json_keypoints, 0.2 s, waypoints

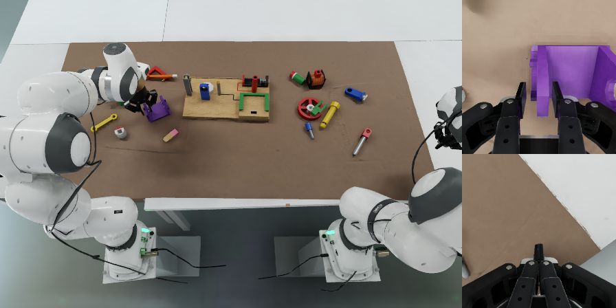R 267 -706 142, 0 1 -100, -70 -72 -1, 0. L 484 376 50, -1 0 -100, 46 -89 0, 33. Camera -179 1 1049, 42 2 -91, 0 -100 -2
{"right": {"points": [266.5, -706.4, 262.4, 273.9, -698.5, 142.5, 259.9, -713.0, 142.4]}, "left": {"points": [485.1, 376.3, 170.4, 496.1, 352.8, 50.3, 472.1, 399.6, 50.5]}}

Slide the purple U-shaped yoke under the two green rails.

{"right": {"points": [266.3, -706.2, 262.3, 273.7, -698.2, 142.4, 259.7, -712.7, 142.3]}, "left": {"points": [491.7, 375.7, 151.2, 503.7, 352.1, 31.2, 479.5, 398.7, 31.1]}}
